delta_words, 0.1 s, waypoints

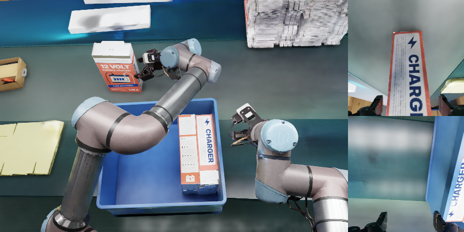R 191 880 385, -2 90 43, -100 0 -3, 73. L -248 1010 782, -86 50 10, -12 -1 -99, 85. Camera 1160, -7 88 47, 100 8 0

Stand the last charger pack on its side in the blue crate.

R up 1 tipaway 0 open 1 L left 37 down 20 away 6 tipaway 0 open 1
